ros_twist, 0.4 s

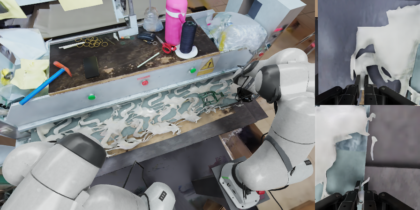R 428 -565 62, 0 1 -100, -100 -9 0, 10. L 337 596 62, 0 -1 -100, 100 10 0, 10. Camera 79 181 1010, 46 -15 -88, -31 -95 0

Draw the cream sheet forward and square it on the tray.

right_twist: {linear: {x: -0.109, y: 0.015, z: 0.025}, angular: {x: 0.00, y: 0.00, z: -0.02}}
right_gripper: {position: 0.000}
left_twist: {linear: {x: -0.078, y: 0.016, z: 0.020}, angular: {x: 0.00, y: 0.00, z: -0.02}}
left_gripper: {position: 0.000}
